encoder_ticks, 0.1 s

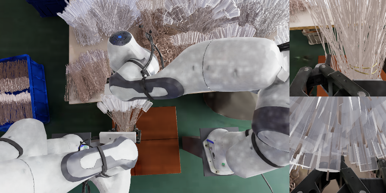R joints 24 17 33 -123 8 133 53, 261 97 130, -26 8 -96, 6 100 6, 44. L joints -83 -13 -13 -169 62 134 32, 101 92 104, 68 -3 -73, -3 -100 1, 81. Camera 71 4 950, 19 -1 -98, -4 -100 0
2317,2245,2428,644,2134,3566,2650,44,1105,1896,1897,122,2750,3570,2410,81

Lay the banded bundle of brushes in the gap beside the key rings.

2316,2276,2422,696,2118,3470,2616,45,1190,1877,1962,126,2880,3578,2445,43
